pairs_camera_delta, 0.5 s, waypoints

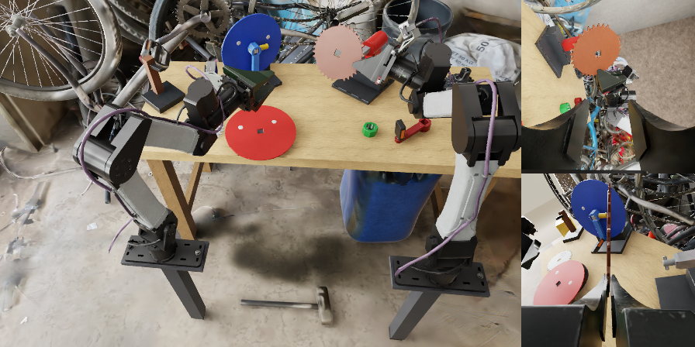R 259 -290 1009, -76 -55 34, 59 -37 72, 3. L 18 -233 961, 65 -69 32, -2 -44 -90, 49. Camera 1332, -6 -62 -78

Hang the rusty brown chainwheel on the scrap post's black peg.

R: position x=-69 y=-15 z=-84 rotation rx=-16.7 ry=-26.7 rz=+19.9 grip=-3 | L: position x=+24 y=-36 z=-43 rotation rx=+17.8 ry=+7.6 rz=+7.2 grip=+1
